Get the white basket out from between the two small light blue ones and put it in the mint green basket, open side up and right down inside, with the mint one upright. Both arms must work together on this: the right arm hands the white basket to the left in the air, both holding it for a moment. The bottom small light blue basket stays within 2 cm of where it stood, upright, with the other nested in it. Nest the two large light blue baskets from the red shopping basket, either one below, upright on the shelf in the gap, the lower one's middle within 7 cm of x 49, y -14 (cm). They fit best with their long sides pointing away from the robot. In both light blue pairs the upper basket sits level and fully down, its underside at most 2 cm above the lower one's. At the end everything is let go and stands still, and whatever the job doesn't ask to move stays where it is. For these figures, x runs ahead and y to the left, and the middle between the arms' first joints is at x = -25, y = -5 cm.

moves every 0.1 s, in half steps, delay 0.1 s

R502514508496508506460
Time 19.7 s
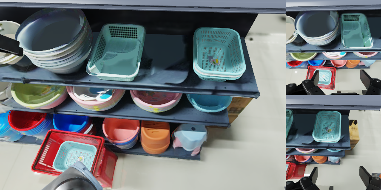C559 R592583320503586551600500494087 L411583334503586550600502491088

R500528515495516513460
R502560532489534529460
R503588545485548540490
R503612558482562550468
R504628566479572558483
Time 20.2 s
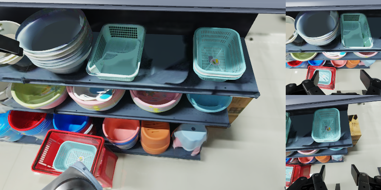C559 R592589323501588547598509482052 L411583334503586550600502491088

R504636571477576564494
R505642573476580566494
R506644574476580566500
R506644574474582567500
R506644574474582567500
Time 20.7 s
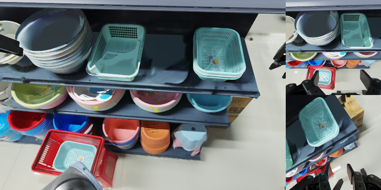C559 R593609334488592538576533444041 L411583334503586550600502491088

R506644574474582567500
R507644576474582567500
R507644576474582567500
R506644579474582567500
R507644581474582567500
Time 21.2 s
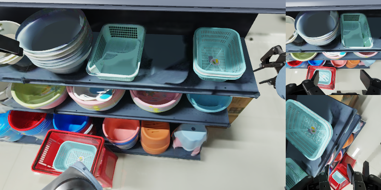C559 R593631346471589535531543415041 L411583334503586550600502491088

R501630603480568556500
R498616624483554545500
R495588622489534529500
R494562615495520518500
R496540581498510510500
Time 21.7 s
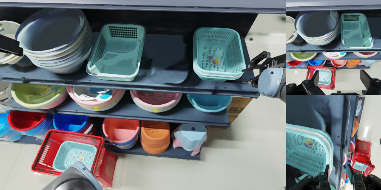C559 R594650361460584537490536407041 L411583334503586550600502491088

R496522553500504504500
R498512529
R499504516
R500500509
R498500505
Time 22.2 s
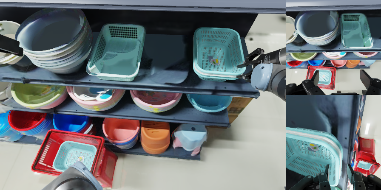C559 R593654369458583538486535407041 L411583334503586550600502491088

hold
hold
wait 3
R495512504
R489524510
R481542516
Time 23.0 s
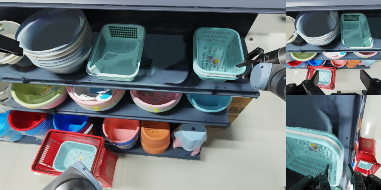C559 R593654370458582538486536408041 L411583334503586550600502491088

R474556521
R474560521
R474558521
R481544516
R489530510
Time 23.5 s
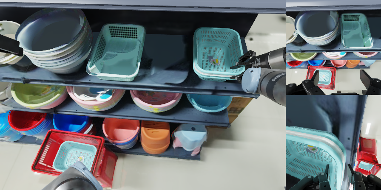C559 R589661373458582538486536408041 L411583334503586550600502491088

R494518505
R498510501
R499506498
R499504498
hold
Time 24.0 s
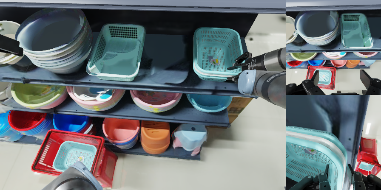C559 R588663374458582538486536408041 L411583334503586550600502491088

hold
hold
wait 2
R500500500500500500460
R500498500500500500460
R500498500500500500460
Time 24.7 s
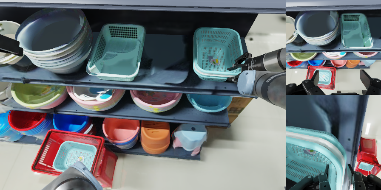C559 R588664374458583538486536408041 L411583334503586550600502491088

hold
R500498500500500500471
R500498500500500500483
R500476500502500499483
R501452502504500500483
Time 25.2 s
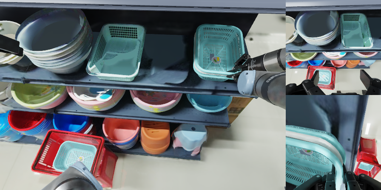C559 R588664374458583538486535407017 L411583334503586550600502491088

R501410502513500499490
R500374504522500499490
R500368504526500499490
R500374504526500499490
R501408502520500500490
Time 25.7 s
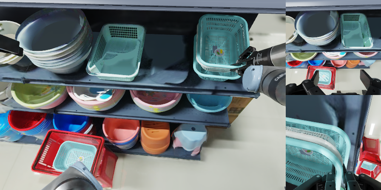C559 R588651374459580543487542410017 L411583334503586550600502491088

R500440500513500499490
R500466500506500499490
R500482500
R500492500
R501496502
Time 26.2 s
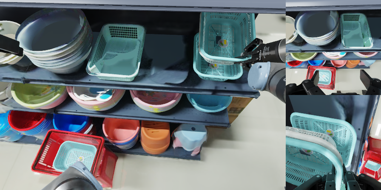C559 R588642374459577548487547413017 L411583334503586550600502491088

hold
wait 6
R480502496
R460500494500498500490
R416500490499496498490
R378498484497494499490
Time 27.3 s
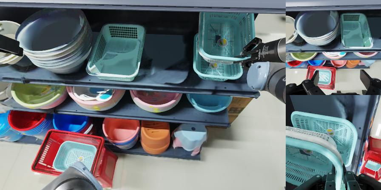C559 R586642374459577549487548413016 L411583334503586550600502491088

R343498480497494497490
R320496478497492497490
R306496477497492497490
R299496476497492497490
R299500474494492496490
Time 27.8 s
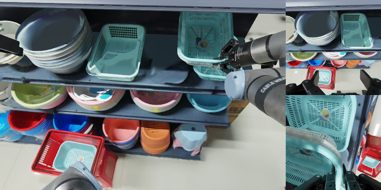C559 R563641372458579546491547412016 L411583334503586550600502491088

R299504474494492496490
R322536477490494498490
R347568479484494499490
R393604483480496500490
R432634487476498500490
